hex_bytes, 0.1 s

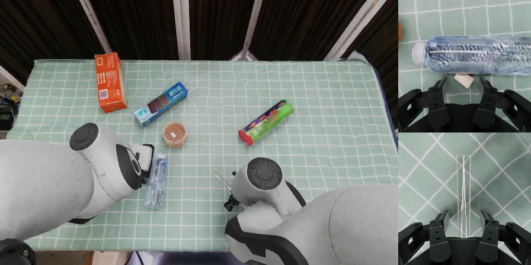R 138 812 107, 0 100 0, -71 0 -70, 48. L -167 812 182, 21 98 -2, -9 0 -100, 48. Camera 835, 2 93 37, 100 -2 0

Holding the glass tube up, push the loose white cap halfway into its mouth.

7FF8008138008008006F780080080080080080084B
